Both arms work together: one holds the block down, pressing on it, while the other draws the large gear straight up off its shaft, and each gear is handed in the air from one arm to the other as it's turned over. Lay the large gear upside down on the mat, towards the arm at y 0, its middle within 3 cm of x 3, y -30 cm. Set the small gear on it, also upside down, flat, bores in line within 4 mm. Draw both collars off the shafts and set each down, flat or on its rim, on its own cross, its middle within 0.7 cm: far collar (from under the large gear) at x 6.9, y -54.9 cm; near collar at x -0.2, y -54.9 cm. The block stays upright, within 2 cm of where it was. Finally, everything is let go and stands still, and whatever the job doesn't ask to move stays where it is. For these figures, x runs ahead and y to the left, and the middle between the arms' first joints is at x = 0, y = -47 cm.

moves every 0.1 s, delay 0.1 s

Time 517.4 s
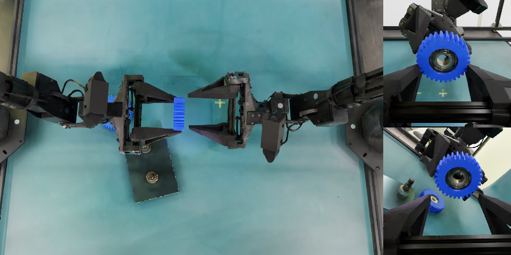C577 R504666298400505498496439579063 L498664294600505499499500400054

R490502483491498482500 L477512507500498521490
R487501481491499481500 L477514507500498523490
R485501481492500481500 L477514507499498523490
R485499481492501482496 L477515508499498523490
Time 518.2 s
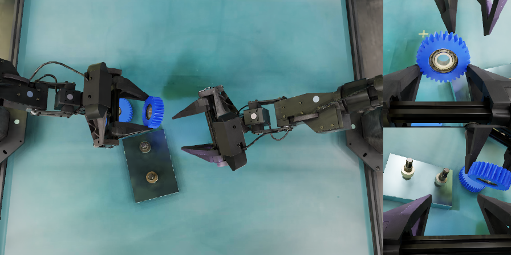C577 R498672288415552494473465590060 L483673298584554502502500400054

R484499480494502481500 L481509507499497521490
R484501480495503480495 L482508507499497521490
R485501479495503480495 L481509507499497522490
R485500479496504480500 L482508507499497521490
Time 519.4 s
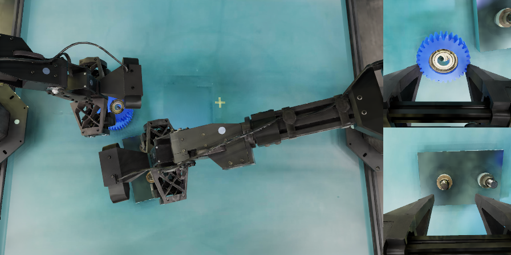C577 R486680270476597497478498598052 L461684303519598503510501400054

R493511490500501495500 L485512506498497517490
R495507493 L490508504499498511490
R495504494 L495508502499499506490
R495503494 L498508501
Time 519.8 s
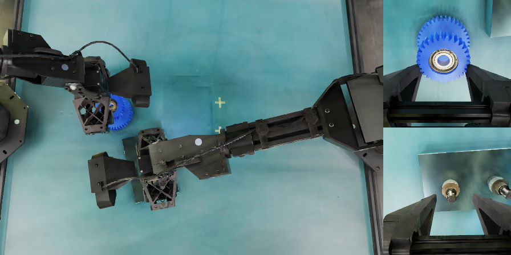C577 R485686268485599498481499598048 L456687304502600501512501401054

R496503495499499503500 L498510502
R498503496 L499508502
R499503496 L496509501
R499500496 L495507501
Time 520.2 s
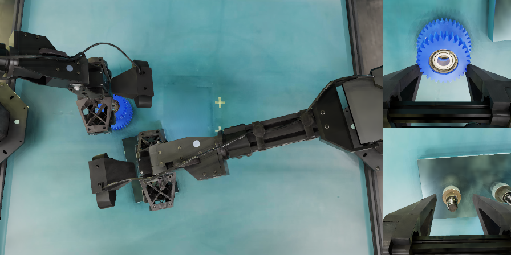C577 R484690268484599497481500598048 L457689305502600501512501401054

R499500495500498501495 L494508501500499503490
R499501496500498501495 L495508501500499503490
R499502496 L494509500
R500500496 L495507500
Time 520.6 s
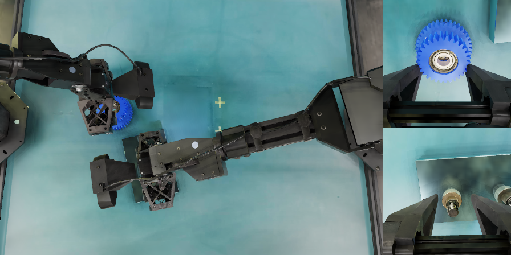C577 R484692268484599497481500598043 L457691305501600501512501401054

R500497496 L494506500
R499494496 L495504501
R499494496 L494504500
R499494496 L495503500
R499494497 L494503500
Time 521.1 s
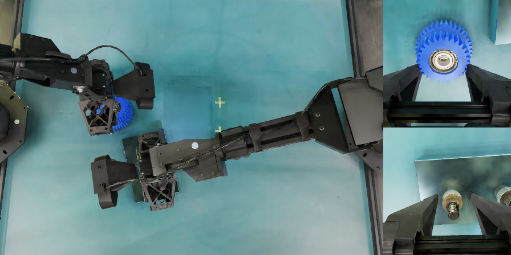C577 R484693268484599497481500598043 L457692305501600501512501401054

R499494497 L495503500
R499495499 L497502500
R499495500 L498501500
R499495499
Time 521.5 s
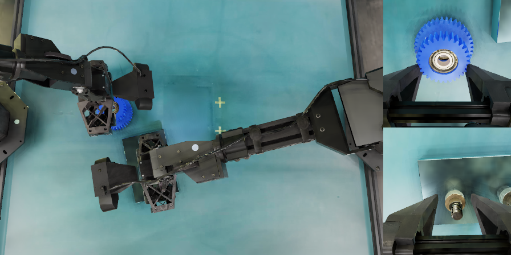C577 R484693267484599497480500598043 L456692305499600501512501401054

R499495500
R499496500
R499497500
R499498500
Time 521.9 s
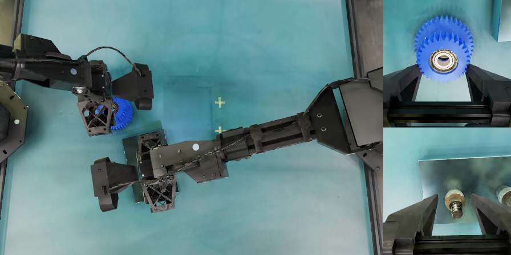C577 R484692267483599497480500598043 L456692305499600501512501401054

hold
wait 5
R499499501500501500460
R500499500500501500460
R500499500500500500472
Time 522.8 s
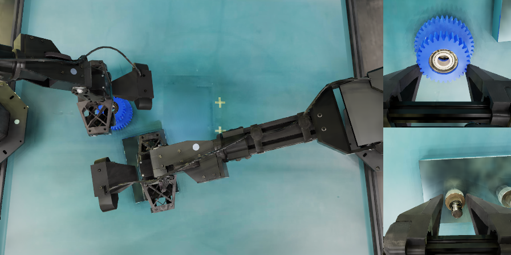C577 R484692267484599497479500598027 L456692305499600501513501401054

R499500500500500500477
R499500500500501500477
R499500501500501500477
R498497499 L501501500
R497496499 L501502500
R498493499 L502503500
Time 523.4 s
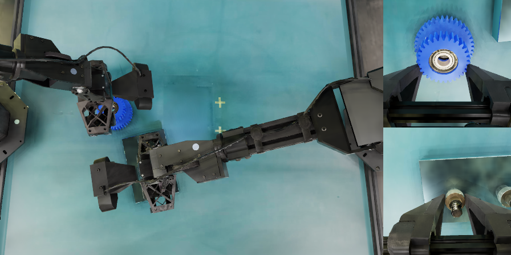C577 R484692267484599497480500598024 L456692305499600501513501401054

R498490499 L501504500
R498487500 L500505500
R498481499 L500505500
R498476499 L499506500
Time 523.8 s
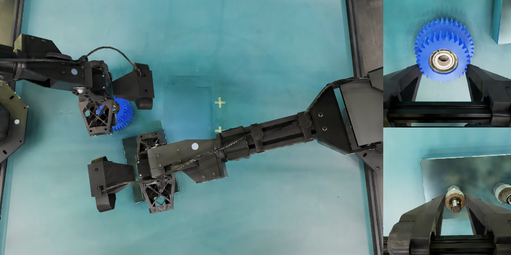C577 R484689267485599497480500598024 L456693305500600501513501401054

R498474499 L498506500
R499477500 L499505499
R502482500 L499505499
R514485505 L499505499
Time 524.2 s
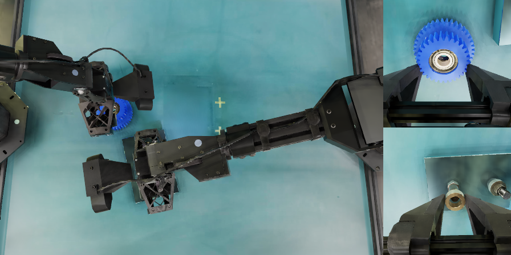C577 R484681267484599497480500598024 L456694305500600501513501401054

R526487510 L499505500
R536495514500501500490 L499504499
R539503517500502499490 L499504499
R539508519 L499504499
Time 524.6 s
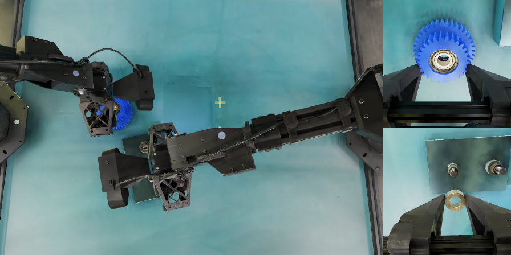C577 R492676269482598497480500598024 L456695305500600501513501401054

R540510521500503498490 L499503500
R541510520500503499490 L500502500
R540510520500503499490
R539513521500503498490
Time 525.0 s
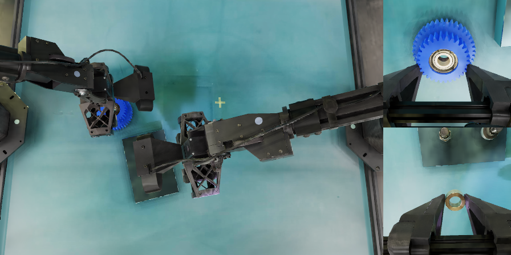C577 R505677275481598497483500598024 L456695305499600501513501401054

R539517523500504498490
R536518522500504497490
R530523526501506497490
R525528528501507497490
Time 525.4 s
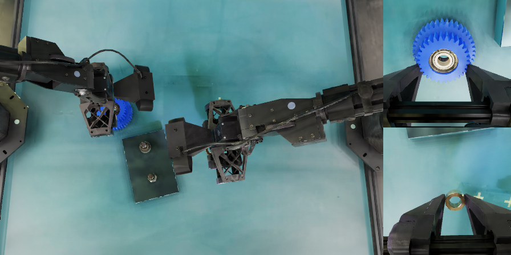C577 R517679281480598497487500599024 L456695305499600501513501401054

R521529529500507497490
R516525522500505497490
R513523518500505497490
R512524514500504497490
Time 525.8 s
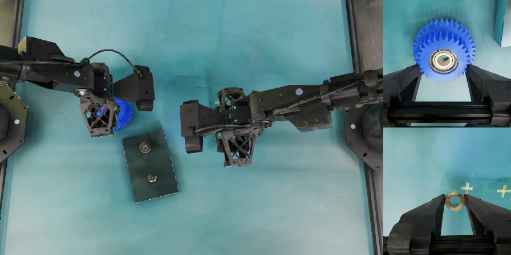C577 R521684289480598499494500600024 L456695305499600501513501401054

R511524513500504497490
R511523511500503496490
R511522510500502496490
R511522509500502495490
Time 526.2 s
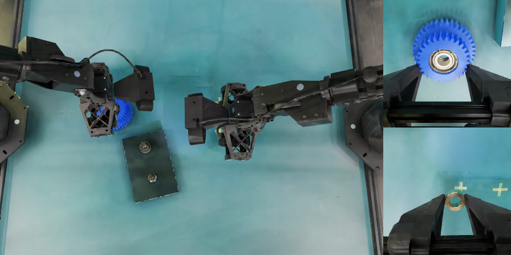C577 R522687292478598500497500600024 L456695305499600501513501401054

R511522508500502495490
R510522506500502495490
R510523505500501495490
R509523503500501495490
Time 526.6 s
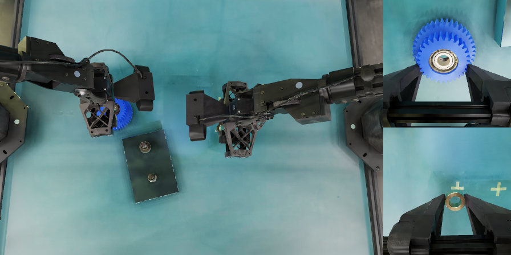C577 R523689294478598500499500600024 L456695305499600501513501401054

R510521504500501495490
R509517504500501495490
R510516503500501495490
R510516503500501495490
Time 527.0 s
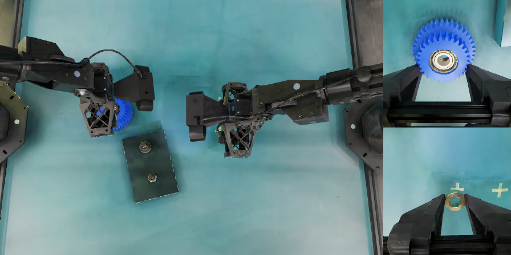C577 R523691294478598500499500600024 L456695305499600501513501401054

R510516503500501495490
R510516503500501495490
R507511503500500496490
R504507502
R502503501
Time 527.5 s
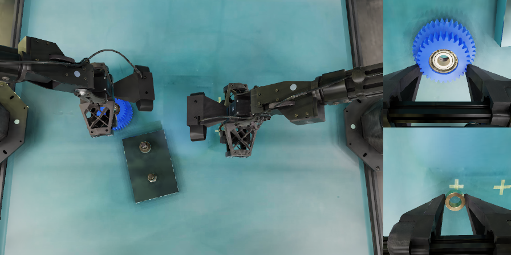C577 R525694295482598500500500600024 L456695305499600501513501401054

R501502500
hold
hold
hold
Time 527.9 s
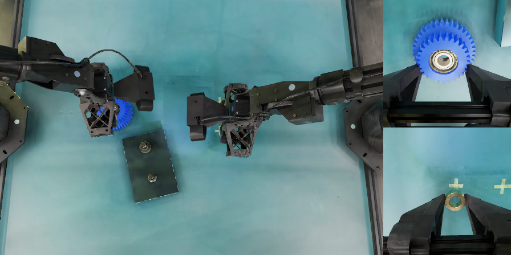C577 R525695295483599500499500600024 L456695305499600501513501401054

hold
R500501502
R501503503
R499507503
R497510502
R497507501
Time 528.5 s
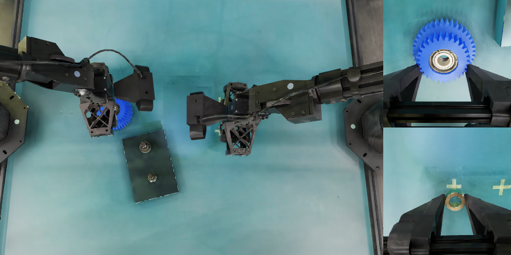C577 R525697296483599500499500600024 L456695305499600501513501401054

R497507500
R497507500
R496507500
R496506500
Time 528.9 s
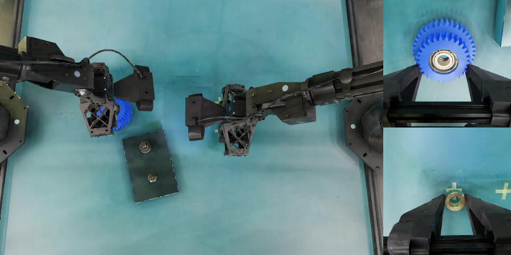C577 R525700296484599500499500600024 L456695305499600501513501401054

R495506500
R495505500
R495503500
R494500500
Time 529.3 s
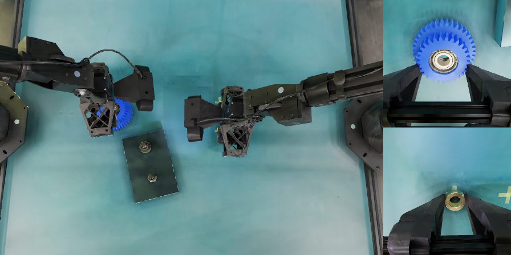C577 R524702296484599500499500600024 L456695305499600501513501401054

R495499500
R495499499
R495499499
R496499500
R497499500
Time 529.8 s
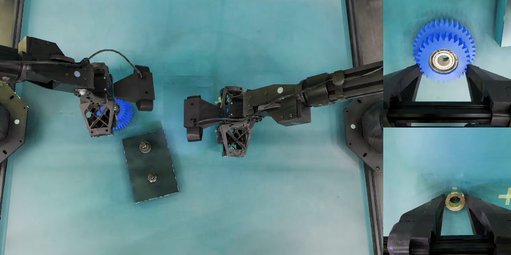C577 R524702296484599500499500600024 L456695305499600501513501401054

R497499500
R498499499
hold
hold
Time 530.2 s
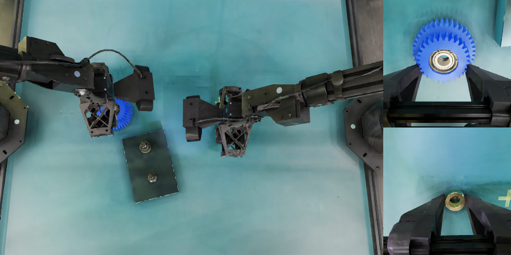C577 R523702296483599500499500600024 L456695305499600501513501401054

hold
R500499499500500501522 L500501500500500500514
R501500500500500500522 L501500500500500500510
R500500500500500500518 L500501500500500500509
hold
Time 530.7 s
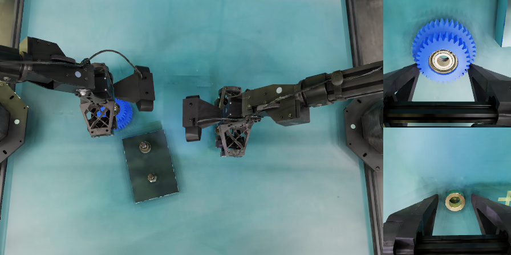C577 R523702296483599500499500600043 L456696305499600501513501401062

hold
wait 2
R500495500 L499496500
R500489500 L498495500
R494477498 L496490500
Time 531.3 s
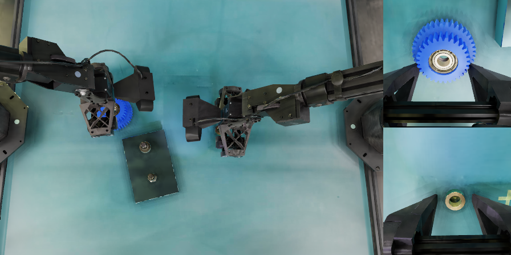C577 R524702296484599500499500600045 L456695305499600501513501401063

R487466498 L495487500
R480461495 L493485500500500497500
R477461494500499502500 L492485499500500495500
R480469493 L493488500501500495500
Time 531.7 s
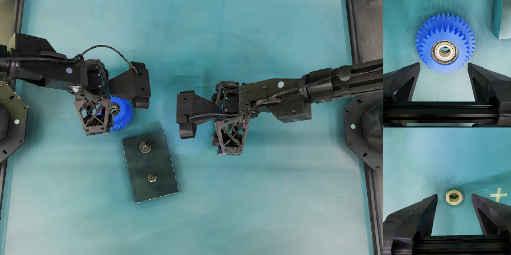C577 R520693296485599500500500600045 L455691305501600501513501401063

R479469491 L492489499501500491500
R475466490500498502500 L489488499502500486500
R479472491 L491490500502500488500
R474480490 L491490500502500486500
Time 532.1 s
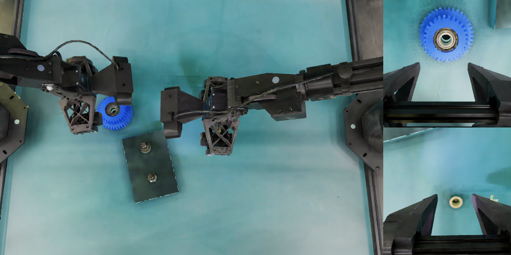C577 R513683294483599500498500600045 L452687305514599503514501401063

R467486488500498500500 L488488500503499484500
R473490490 L491491500502499488500
R471493488 L491491500502500488500
R465495487500498501500 L490490500502500486500
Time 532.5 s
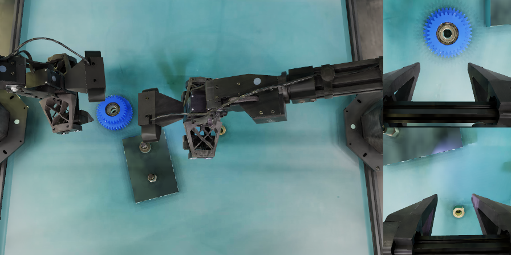C577 R504679292484599499497500600045 L449682305530595506515501401063

R470497488 L491491500502499487500
R469496487500498501500 L491491500502500487500
R463495486500497501500 L489490500503500485500
R468494488 L491492500502499488500
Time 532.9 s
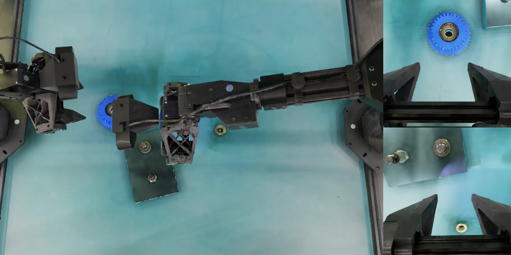C577 R493678289484599499495500600045 L445678305547588508516501401063

R469497488 L490492500502499487500
R466499487500498502500 L489490500503499484500
R475498490 L492493500502499489500
R485505491 L494497500501500493500
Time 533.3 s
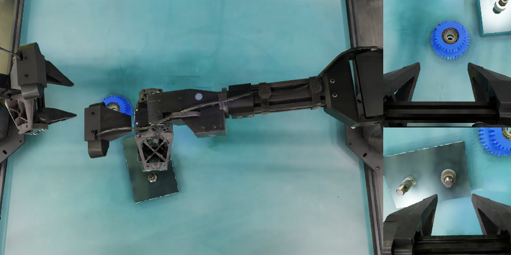C577 R482680286485599499493500600045 L442674305562577512517501401063

R490512494 L496497500501500495500
R493511494 L498498500501500496500
R494509494 L499501500
R495507495 L500502499
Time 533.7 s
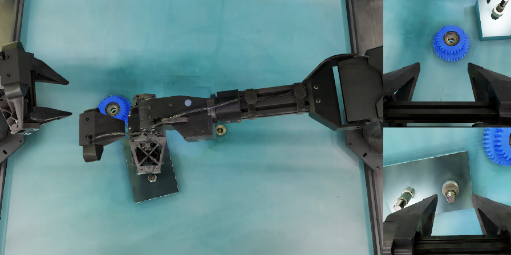C577 R480685285485599499492500600045 L440672305568572513518501402063

R497509495 L500503499
R500508496 L500503500
R501507496 L500503499
R501505496 L500502500
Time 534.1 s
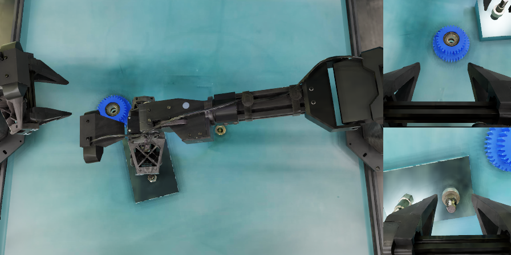C577 R479689285483599498492500600045 L440672305568572513517501402063

R501504495 L500502500
R501505495
R501506495
R500504495
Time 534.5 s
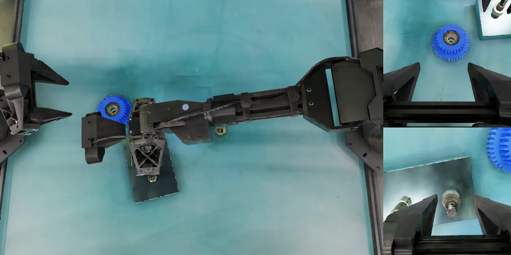C577 R479691285483599499492500600045 L440673305568573513517501402063

R500501495
R501499495
R501498495
R501497495
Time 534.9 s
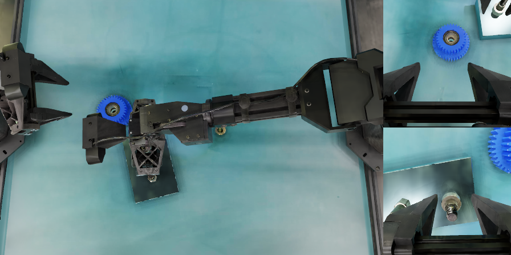C577 R479693285483599499492500600045 L440673305568573513517501401063

R501497495
R500496498
R499496500
R499495501
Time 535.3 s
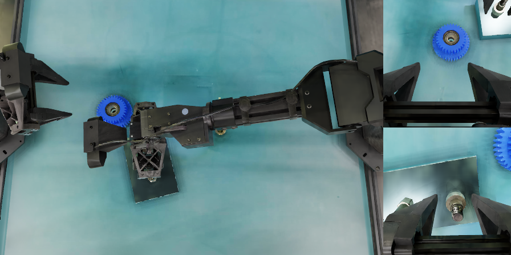C577 R479693284484599498492500600045 L440673305568573513517501401063

R499496500
R499496500
R499496500
R500497501
hold
R499498501
hold
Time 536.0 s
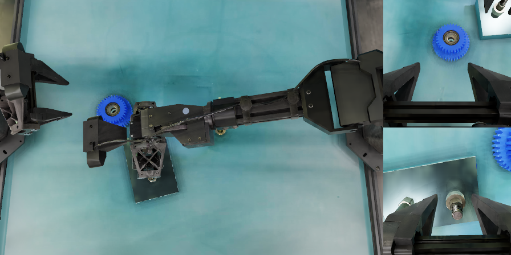C577 R479692284483599498492500600045 L440673305568573513517501401063

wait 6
R499500500500500500460
R500500500500500500460
R499500500500500500469
R499499500500500500477
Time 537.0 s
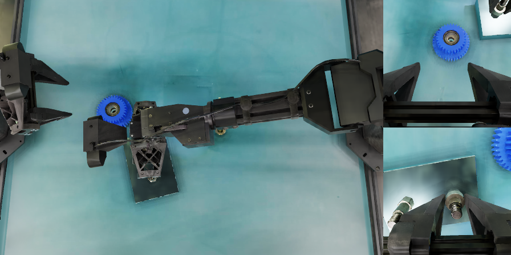C577 R479692284483599499492500600024 L440673305568573513517501401063

R499500500500500500477
R500501500500500500477
R498499500
R497496500
R497492501
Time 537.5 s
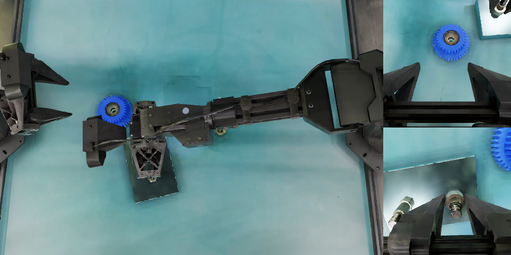C577 R479691284484599499492500600024 L440673305568573513517501401063

R498491501
R498487501
R498482500
R497475501
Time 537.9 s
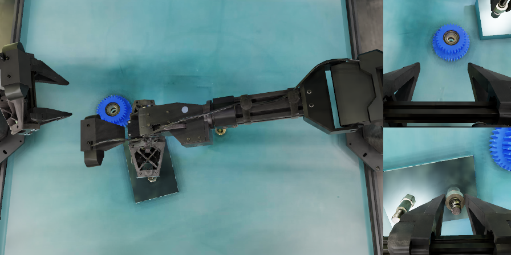C577 R479689284485599499492500600024 L440673305568573513517501401063

R497470501
R500473501
R502478501
R513481509500502501490
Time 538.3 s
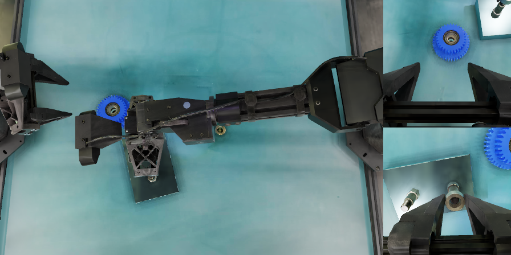C577 R479682284484599499492500600024 L440673305568573513517501401063

R525484517500503501490
R533490524500505500490
R536498529500506499490
R538503529500506499490
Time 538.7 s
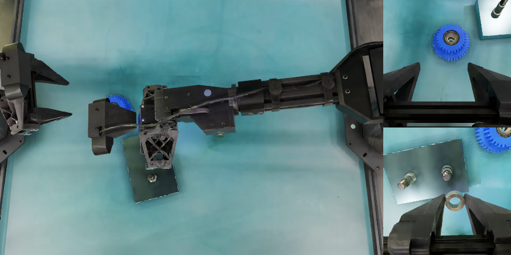C577 R486676288482598499495500600024 L440673305568573513517501401063

R539505529500506499490
R539505527500506499490
R539506526500506498490
R538510526500506498490
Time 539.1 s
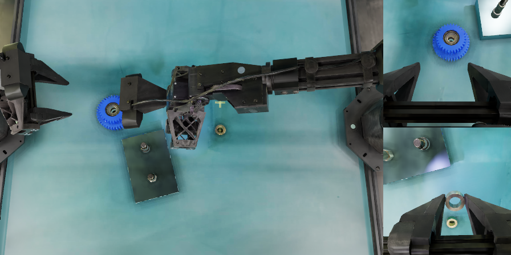C577 R498676297481598500502500600024 L440673305568573513517501401063

R538514527500507498490
R537517525500506498490
R535523522500506498490
R533530520500506498490
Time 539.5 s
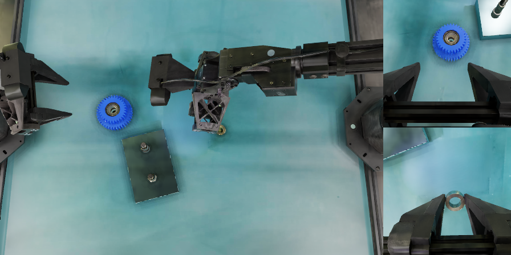C577 R510678306481598502510500600024 L440673305568573513517501401063

R532533519500505498490
R529537517500505497490
R524536514500504497490
R520533510500503497490
